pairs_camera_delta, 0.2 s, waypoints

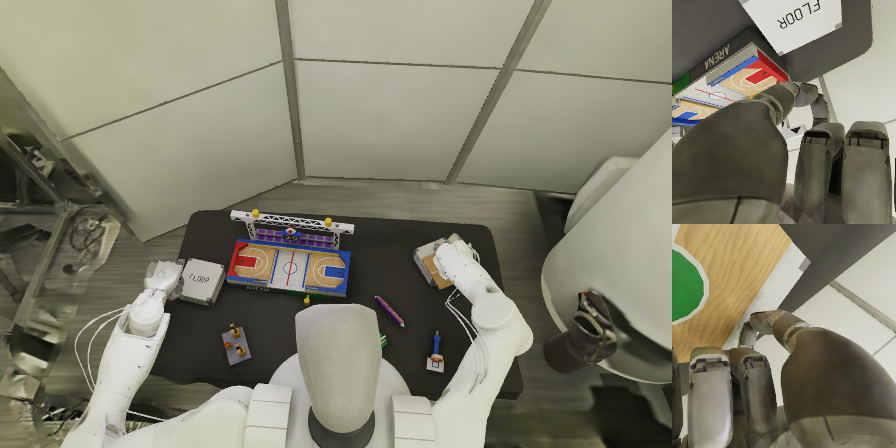R 366 84 1431, -33 21 92, -91 17 -37, 0, tips -41 -88 188, -40 -90 188, -28 -73 99, -8 -77 94, 10 -84 84. L -467 148 1205, -11 5 99, -15 -99 3, 0, tips -41 90 185, -42 95 185, -28 77 99, -7 79 94, 11 85 83. Camera 1320, 2 -54 -84

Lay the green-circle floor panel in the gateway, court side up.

R: position x=+0 y=+6 z=-28 rotation rx=+0.0 ry=+0.2 rz=-0.2 ring ring_x=+0 ring_y=+0 ring_z=+0 | L: position x=+0 y=+0 z=-1 rotation rx=+0.2 ry=+0.2 rz=+0.1 thumb thumb_x=+0 thumb_y=+0 thumb_z=+0 index index_x=+0 index_y=+0 index_z=+0 middle middle_x=+0 middle_y=+0 middle_z=+0 ring ring_x=+0 ring_y=+0 ring_z=+0
